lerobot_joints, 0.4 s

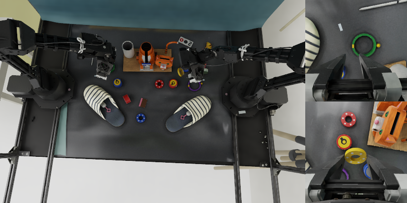R joints -26 -14 51 33 30 -63, 88 -158 89, -5 51 -86, 98 19 6, 43. L joints 16 3 32 8 67 -156, 99 207 69, 5 25 -97, 98 -21 0, 26. Camera -269 -23 943, 23 0 -97, 4 -100 1
{"right_j1.pos": -25.5, "right_j2.pos": -13.7, "right_j3.pos": 51.0, "right_j4.pos": 32.7, "right_j5.pos": 29.5, "right_j6.pos": -63.3, "right_grip.pos": 66, "left_j1.pos": 16.0, "left_j2.pos": 3.2, "left_j3.pos": 32.4, "left_j4.pos": 7.6, "left_j5.pos": 67.3, "left_j6.pos": -155.7, "left_grip.pos": 40}

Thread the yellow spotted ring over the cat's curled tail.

{"right_j1.pos": -52.8, "right_j2.pos": -12.9, "right_j3.pos": 57.9, "right_j4.pos": 77.9, "right_j5.pos": 41.9, "right_j6.pos": -119.8, "right_grip.pos": 47, "left_j1.pos": 16.0, "left_j2.pos": 3.2, "left_j3.pos": 32.4, "left_j4.pos": 7.6, "left_j5.pos": 67.3, "left_j6.pos": -155.7, "left_grip.pos": 40}
